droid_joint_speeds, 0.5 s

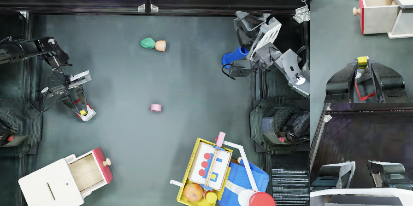R joints -42 -35 55 69 -15 -155, 281 -241 262, 80 53 -26, 21 15 97, 22. L joints 53 12 42 -51 84 148, 56 217 76, -83 -34 -44, -39 92 2, 15. Camera -7 3 835, 11 -4 -99, -1 -100 4

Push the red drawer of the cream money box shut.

[0.00, 0.00, 0.00, 0.00, 0.00, 0.00, 0.66, 0.00, -0.01, 0.01, 0.00, 0.00, 0.01, 0.78]
